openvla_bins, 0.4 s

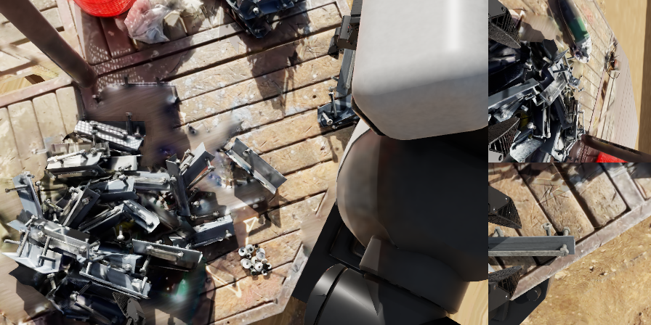R 257 -252 1153, 9 17 98, 97 21 -13, 52. L -292 284 922, -56 -49 67, 73 -68 11, 92. Camera 1165, 0 -17 -99

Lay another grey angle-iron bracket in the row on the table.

129 128 135 128 128 128 141 128 128 128 128 128 128 255
